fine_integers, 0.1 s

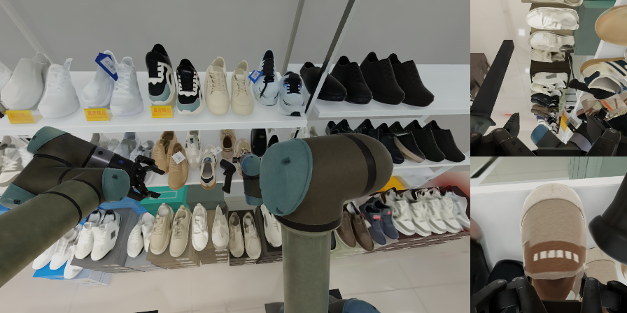R 661 -130 81, 69 -6 -72, 9 100 0, 56. L 417 214 262, 0 -70 -72, 100 -1 1, 88. Camera 81 6 795, 64 -9 -76, -9 -100 4
66085,-13038,8051,1065,23747,-449,5562,41698,21407,26197,17759,17606,-7142,8760

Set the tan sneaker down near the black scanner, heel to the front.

66253,-12962,7097,1061,23687,-451,7018,41694,21426,26184,17769,17597,-7146,8759
